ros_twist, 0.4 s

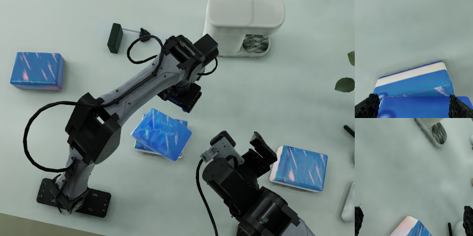R 207 -124 214, 73 4 -69, 59 -56 59, 94. L 310 59 106, -17 3 -99, -31 -95 3, 66. Camera 57 -2 1072, 21 5 -98, 22 -98 0

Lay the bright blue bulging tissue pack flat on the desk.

right_twist: {linear: {x: -0.064, y: 0.097, z: -0.073}, angular: {x: -0.20, y: -0.35, z: 0.45}}
right_gripper: {position: 0.094}
left_twist: {linear: {x: -0.009, y: -0.007, z: -0.006}, angular: {x: 0.00, y: 0.02, z: 0.00}}
left_gripper: {position: 0.066}
